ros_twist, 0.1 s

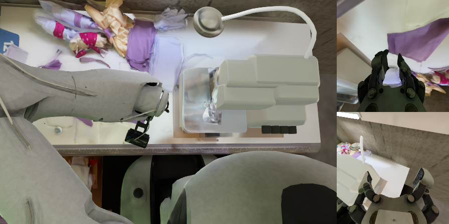R 354 -441 337, 88 39 -27, 40 -92 -1, 121. L 276 178 45, 1 0 -100, 38 92 0, 21. Camera 159 190 859, 13 -12 -98, -6 -99 11

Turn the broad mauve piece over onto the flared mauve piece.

right_twist: {linear: {x: 0.000, y: 0.000, z: 0.000}, angular: {x: 0.00, y: 0.00, z: 0.00}}
right_gripper: {position: 0.121}
left_twist: {linear: {x: -0.001, y: -0.029, z: -0.009}, angular: {x: 0.00, y: 0.01, z: -0.05}}
left_gripper: {position: 0.020}
